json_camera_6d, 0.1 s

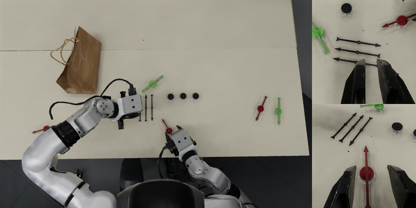R 56 92 812, -41 -60 69, 86 -50 8, 37. L -59 24 786, 60 6 80, 17 96 -20, 12. Camera 860, 0 -18 -98
{"right": {"position": [0.056, 0.092, 0.812], "rotation": [-0.293, -0.630, -0.719, 0.864, -0.497, 0.083], "gripper": 0.037}, "left": {"position": [-0.059, 0.024, 0.786], "rotation": [0.784, -0.260, -0.563, 0.172, 0.964, -0.205], "gripper": 0.012}}

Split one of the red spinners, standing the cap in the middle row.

{"right": {"position": [0.053, 0.096, 0.813], "rotation": [-0.290, -0.638, -0.713, 0.860, -0.501, 0.098], "gripper": 0.038}, "left": {"position": [-0.064, 0.020, 0.785], "rotation": [0.800, -0.196, -0.568, 0.099, 0.975, -0.197], "gripper": 0.012}}
